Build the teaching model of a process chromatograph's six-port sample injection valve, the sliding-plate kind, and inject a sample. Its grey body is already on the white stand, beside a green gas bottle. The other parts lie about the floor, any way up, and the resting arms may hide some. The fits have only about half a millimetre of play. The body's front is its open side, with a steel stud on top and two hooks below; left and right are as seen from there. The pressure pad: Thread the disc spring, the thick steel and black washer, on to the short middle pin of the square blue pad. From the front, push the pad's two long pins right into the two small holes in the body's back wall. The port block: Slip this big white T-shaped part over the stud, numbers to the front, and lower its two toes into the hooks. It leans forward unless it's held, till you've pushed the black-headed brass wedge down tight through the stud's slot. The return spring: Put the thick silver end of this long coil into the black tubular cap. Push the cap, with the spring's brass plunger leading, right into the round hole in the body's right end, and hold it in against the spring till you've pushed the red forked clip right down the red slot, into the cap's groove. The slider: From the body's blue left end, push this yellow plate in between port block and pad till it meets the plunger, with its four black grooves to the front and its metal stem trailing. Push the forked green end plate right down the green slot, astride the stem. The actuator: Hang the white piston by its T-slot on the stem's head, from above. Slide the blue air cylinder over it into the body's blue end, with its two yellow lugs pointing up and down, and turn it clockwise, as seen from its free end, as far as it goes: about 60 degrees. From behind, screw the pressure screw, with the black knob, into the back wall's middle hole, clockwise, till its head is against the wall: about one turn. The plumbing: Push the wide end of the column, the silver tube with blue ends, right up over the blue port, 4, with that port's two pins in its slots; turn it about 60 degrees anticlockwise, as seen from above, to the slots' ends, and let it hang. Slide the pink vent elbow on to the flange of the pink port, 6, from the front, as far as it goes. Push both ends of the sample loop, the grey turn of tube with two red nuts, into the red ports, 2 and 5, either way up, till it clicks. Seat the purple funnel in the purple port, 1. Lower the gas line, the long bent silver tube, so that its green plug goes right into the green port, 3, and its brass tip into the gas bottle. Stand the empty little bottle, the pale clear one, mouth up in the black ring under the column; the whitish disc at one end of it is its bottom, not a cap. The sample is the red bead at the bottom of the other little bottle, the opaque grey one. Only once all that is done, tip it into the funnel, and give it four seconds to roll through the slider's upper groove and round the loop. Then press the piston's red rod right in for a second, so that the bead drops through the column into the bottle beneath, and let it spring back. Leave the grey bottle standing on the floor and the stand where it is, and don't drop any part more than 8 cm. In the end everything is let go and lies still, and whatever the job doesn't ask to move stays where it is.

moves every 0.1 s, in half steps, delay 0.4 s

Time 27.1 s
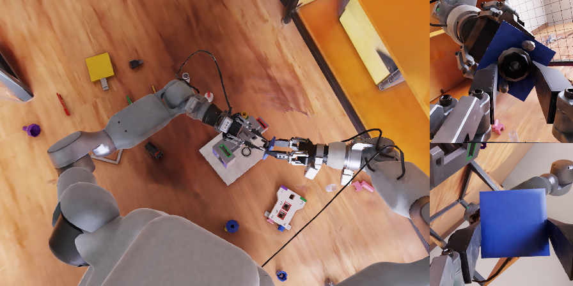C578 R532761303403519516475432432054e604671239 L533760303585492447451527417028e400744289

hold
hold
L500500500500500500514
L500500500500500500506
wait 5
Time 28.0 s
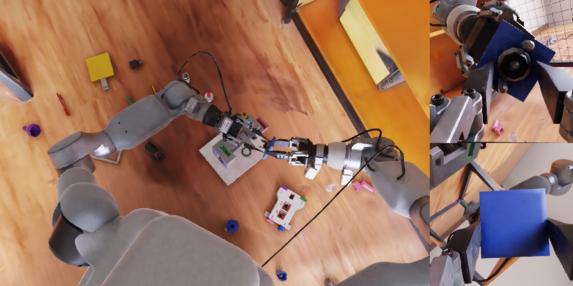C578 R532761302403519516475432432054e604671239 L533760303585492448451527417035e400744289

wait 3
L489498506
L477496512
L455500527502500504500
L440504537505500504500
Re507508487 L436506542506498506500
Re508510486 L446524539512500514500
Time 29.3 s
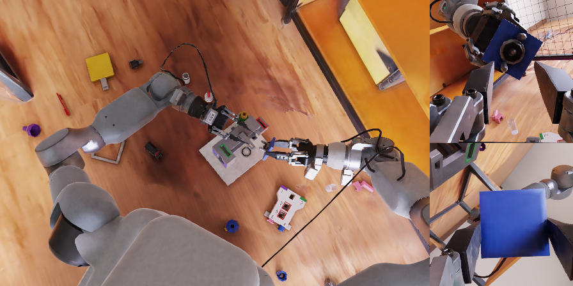C578 R532761302403519516475431432054e605672238 L521760309585497447450528418034e393739291

R510540490511508487490 L466530530516500516500
R508542489511510487490 L467530527516500516500e479464520
R510550490515512482490 L459542529520502521500e477460521
R508542489511510487490 L464532526519504517500
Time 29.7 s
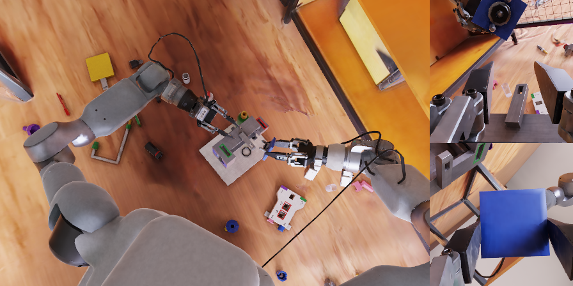C578 R533764302405523519470436429054e606672236 L512769315583516447445531422034e388733293

R506540490511510487490 L466530525516502516500
R508550489514512483490 L459540529520502521500
R506542485509508488490e513520466 L465532528517500518500
R498544492511508487490e512528468 L469528526516502516500
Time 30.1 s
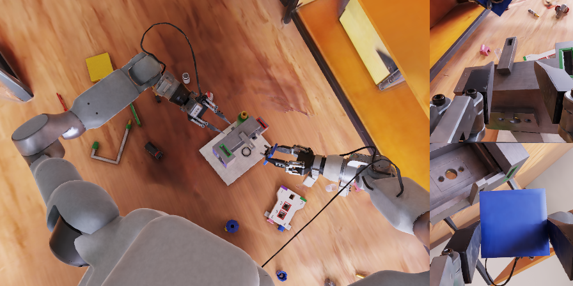C578 R535774300409531529458447426054e608673232 L505777321580533450440533427034e384727297

R493550508516514484490 L460540531520502521500
R488538502512510489490 L465530528516500516500e487474509
R481540506511508487490e503534485 L466528525516502516500e488474511
R475548521515510482490e502544487 L457542530521502523500
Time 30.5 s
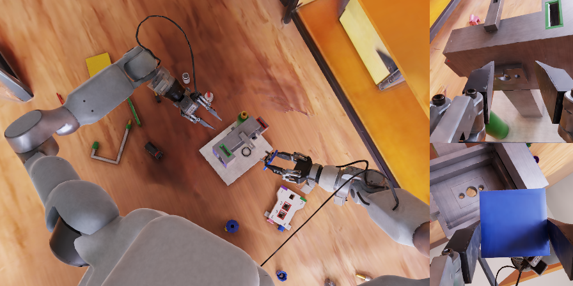C578 R537783298415538537448459425054e609675228 L497785326574549454435534432034e382723298

R474534519513510491490 L466530525516502516500
R468528524513510491490 L468530524516502516500
R461534537516512484490e492544507 L458540532520502521500
R460524526512508489490e496544493 L468528524516500516500
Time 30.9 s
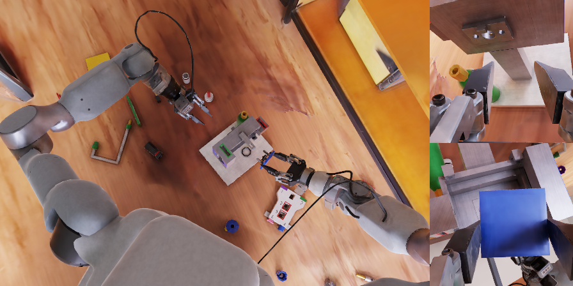C578 R535793300424543548439474426054e610680226 L489793332565565461429533437034e380719299

R461516533512510489490 L466530525516500516500
R462516548515512482490 L458540532520502521500
R457508535512506489490e488538511 L466530525516502516500
R475502513505502497490e499530485 L470528523516502516500
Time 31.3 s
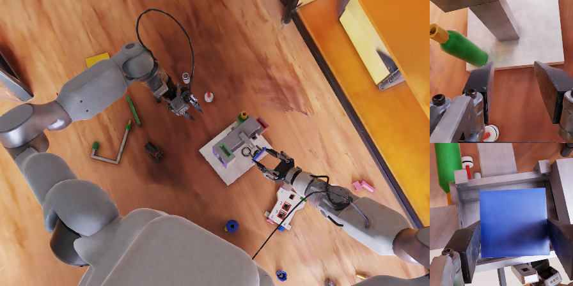C578 R529801305432545558431488428054e609688227 L482801338555577469425531442034e378717300

R501500506 L458538532520502521500
R504498507 L467530523516502516500
R503498505 L465530524516500516500
R502498504e505512479 L458540532520502521500
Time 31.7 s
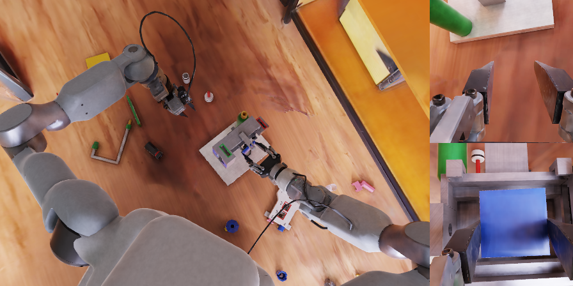C578 R522804312439546565427500432054e607694229 L474808343544587479420528446034e378716300

R502498504e504514475 L467532523514502517500
R504498503 L469534519513500516500
R502498504 L458540532520502521500
R502498504 L467532523516502516500
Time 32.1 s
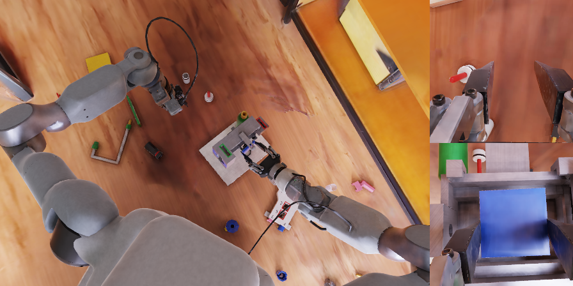C578 R522804312440546565427500432054e607696227 L466815350531595491416523451034e378716300

R502498504 L468534517513502516500
Re502510483 L457542530519502522500
Re503512480 L466536521514500517500
R502498504 L467534518515500515500
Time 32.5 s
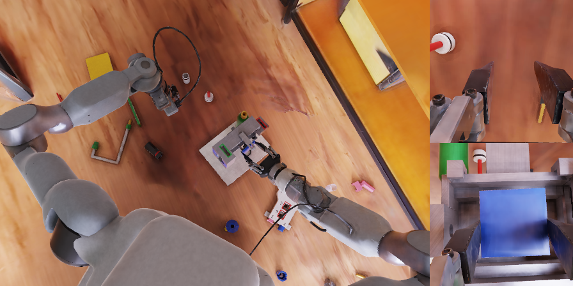C578 R522804312440546566426500432054e608698224 L458823356518598503413518454034e379717300

L460536526519500517500
L464538517514500517500
L480522509506500511500
L481516511507500508500
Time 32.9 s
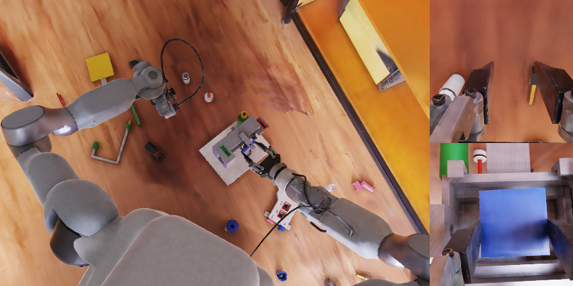C578 R522804312440546566426500432054e608699222 L451830361506599515410512457034e380719300

Re501508486 L477516517509500509500
Re502510483 L482518512507500510500
L484516509505500509500
L486512508506500506500
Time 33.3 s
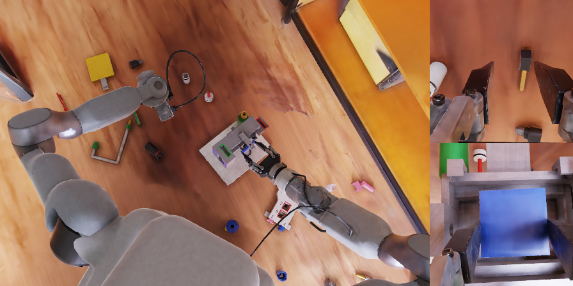C578 R522804312440546566426500432054e608700222 L446835365497597524409507458034e382722300

L485508510506500506500
L487508509505500504500
L489510508505500504500
L486510508503500505500
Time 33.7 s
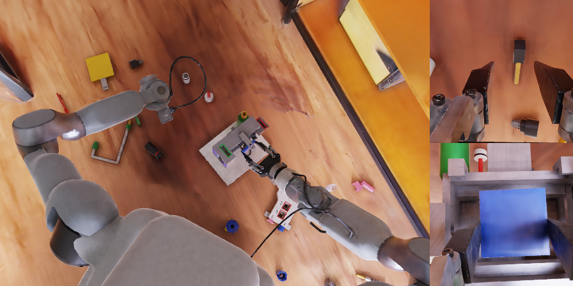C578 R522804313440546566426501433054e608701220 L443838367491595529409504459034e384723300

L492508502
Re500506491 L495502503e502508495
Re500506491 L497498504e499506494
hold
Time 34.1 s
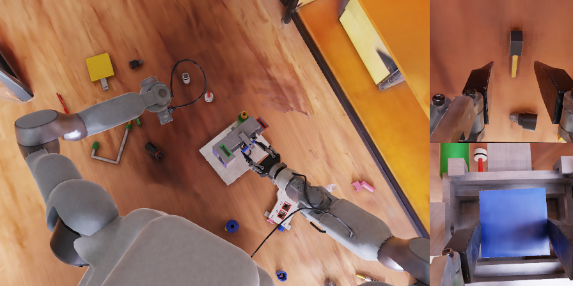C578 R522804313440546566426501433054e608701220 L441840369489594532409503460034e384724300

L496500502
hold
L496500502
L496500502
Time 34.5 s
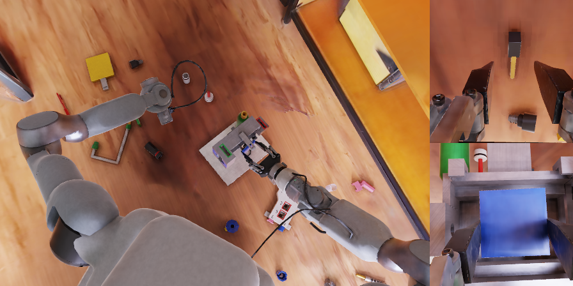C578 R522804313440546566426501433054e608701219 L440841369488594532408502460034e385725299

L496500502
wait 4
R491498509
R480496518501500502490
R482494517
R485496515
R488498516
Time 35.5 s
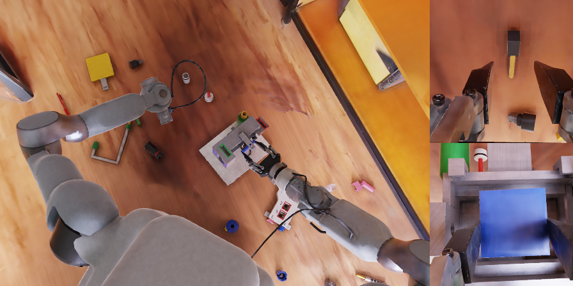C578 R522804313440546566426501433054e608702219 L440841369488594532409502460034e385725299

R485496515501502502490
R489498513
R491500512
R491500512
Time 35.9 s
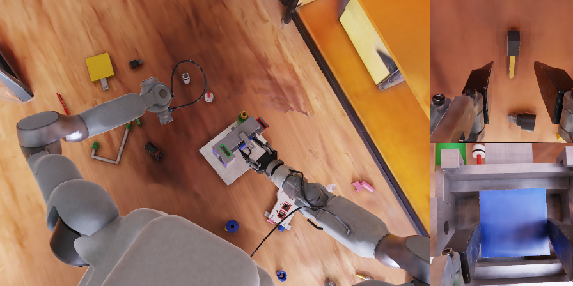C578 R519803315440545566426500432054e607703221 L440841369488594532409502460034e385725299

R493500508
R495500507
R495500507
R493498508
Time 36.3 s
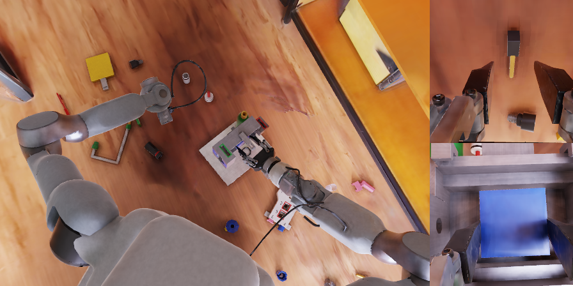C578 R517803318440545566426500433054e606704223 L440841369488594532409502460034e385725299

R495498507
R496498505
R497500504
R497500504
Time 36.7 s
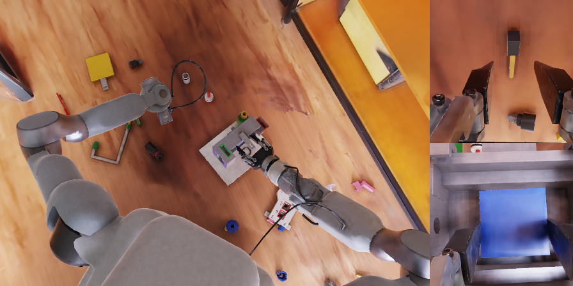C578 R516803319440545566426500433054e605704224 L440841369488594532409502460034e385725299

hold
hold
hold
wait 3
R496500502
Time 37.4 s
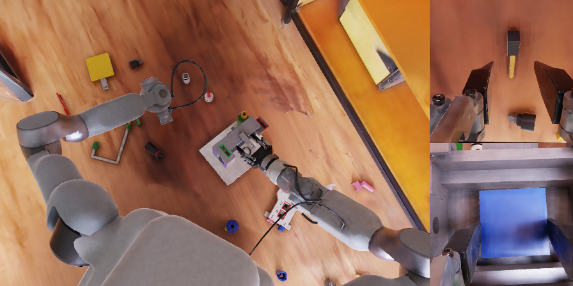C578 R516803320440545567426500433054e605704225 L440841369488594532409502460034e385725299

R494498506501498502490
R492498507
R492500507
R494498506
R494498506
R495500503
R496498502
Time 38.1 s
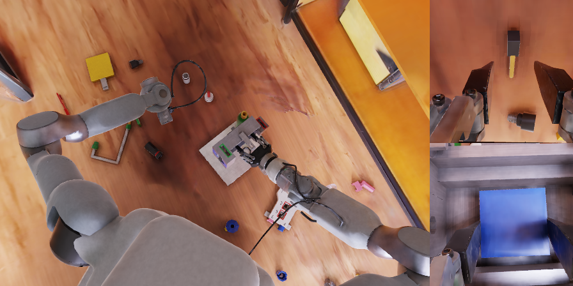C578 R515803321440544566426500433054e605705226 L440841369488594532409502460034e385725299

hold
hold
hold
R500498500501500502514
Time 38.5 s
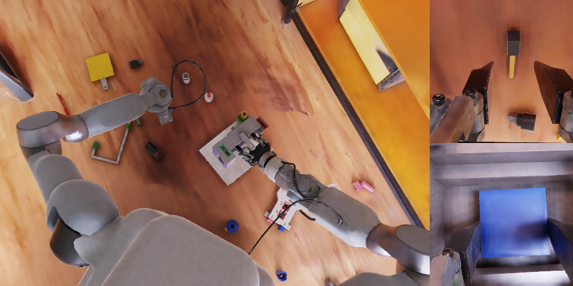C578 R514803322439544566426500433054e604705227 L440841369488594532409502460034e385725299

R500500500501500502507
R500500500500500500505
hold
hold
hold
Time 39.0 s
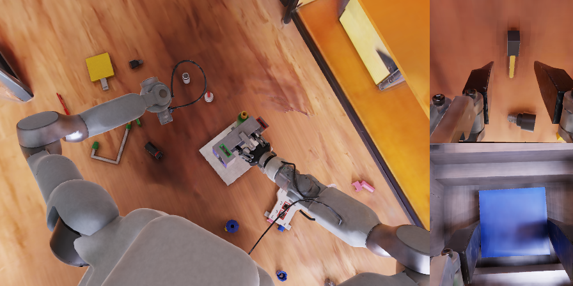C578 R514803322439543567426500433058e604705227 L440841369488594532409502460034e385725299

R504502498
R505502497
R513502486499506498500
R521502480499508498500
R518504474498506501500
R515504481498506501500
R510504485
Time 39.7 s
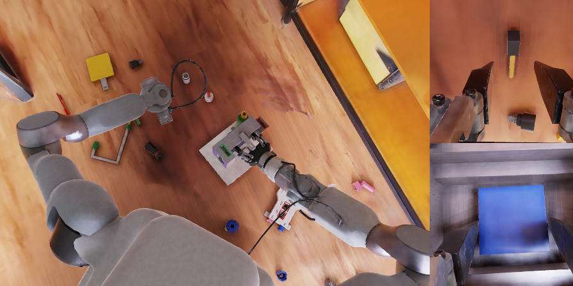C578 R514803322440543567425500433061e604705226 L440841369488594532409502460034e385725299

R504502491500500500495
R504502495500500500495
R504502495
R504504495
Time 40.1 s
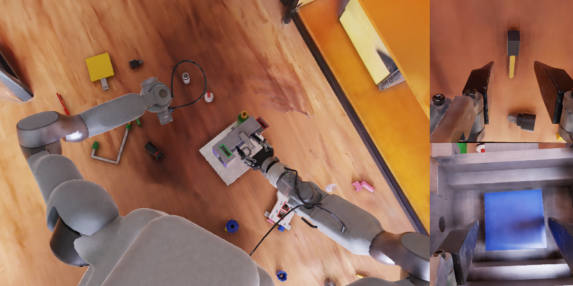C578 R517803318443544569423500437061e606705223 L440841369488594532409502460034e385725299

R503504496
R503504496
R498502501500500500482
R494502506500500500482
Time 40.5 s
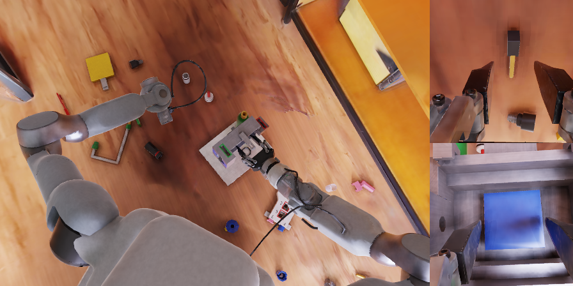C578 R517803318443544570423500437057e606704222 L440841369488594532409502460034e385725299

R493502508500500500488
R496502509
R498502508
R498500508
R498498505
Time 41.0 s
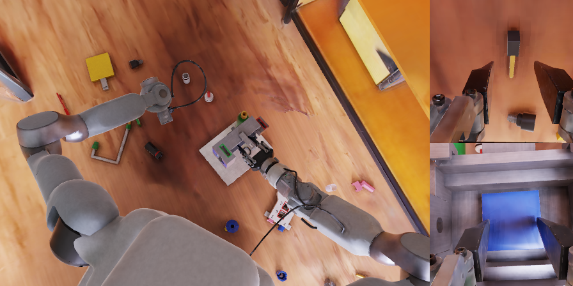C578 R516803318443544569423499437041e606705223 L440841369488594532409502460034e385725299

R500498504
R500498504
R500498504
R500498504
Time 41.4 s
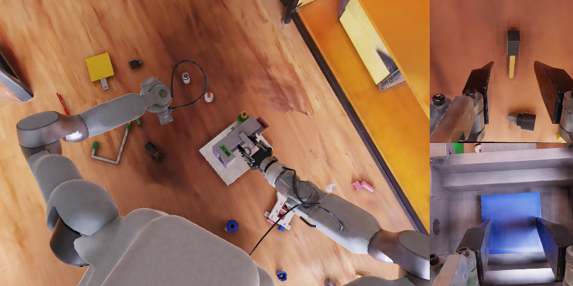C578 R516803319443544569423499437040e605705223 L440841369488594532409502460034e385725299

R500498504
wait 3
R502500499
R504500498
R504500498
R504500495
R505500493
R505500493
R502500495
R501500493
R499500494
R499500494
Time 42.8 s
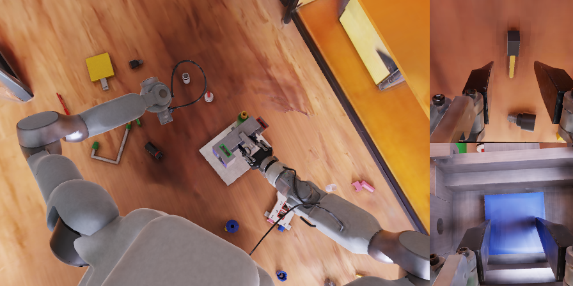C578 R516803319443544570422500437040e605705223 L440841369488594532409502460034e385725299

R499500494
R499502494
R499502494
R500502496
R500502496
R500502496
R500502496
R500502496
R500502496
R500502496
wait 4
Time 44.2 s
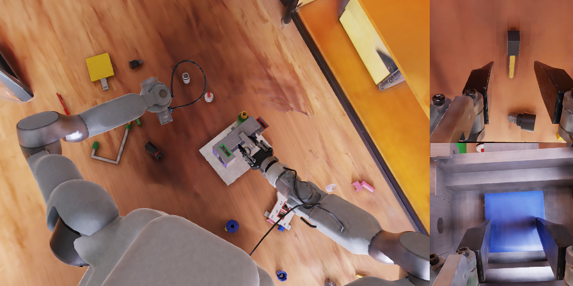C578 R516803319443544570422500437040e605705223 L440841369488594532409502460034e385725299

R512502484498498496500 L498500496
R523502471495498496500 L496500493
R533510464487490489500 L497500495
R531514460479482482500
R540514465473490480500
R542518464471500484500
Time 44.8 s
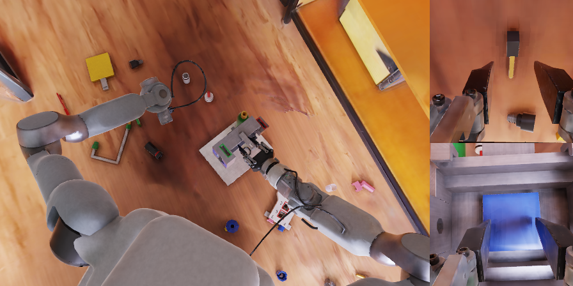C578 R518803317443545569423500436040e606703222 L440841369488594532409502460034e385725299

R534522463470512491540
R530524468470522496540
R528524469470524496540
R529522473472524495529
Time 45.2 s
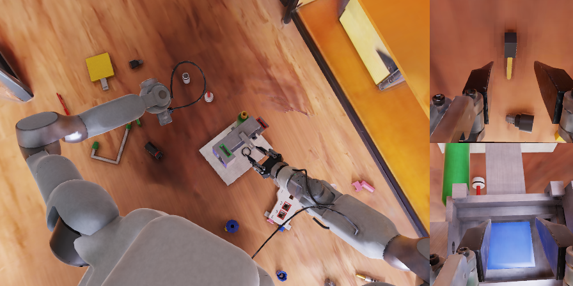C578 R525807308445562555428497431040e609696220 L439841368487594532409501460034e384725299

R530522475474524494518
R529524473473524496508
R530524472473526496500
R532524471472526495500e498494513
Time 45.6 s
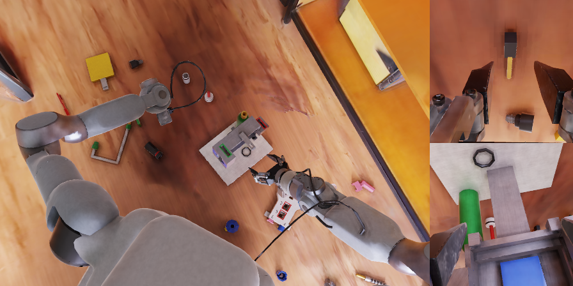C578 R532813300455576547418486445085e611693218 L439841368487594532409502460034e384725299

R529526470470524496500e497496515
R529526473472522495500
R532526476474524494500
R530528472472524495500
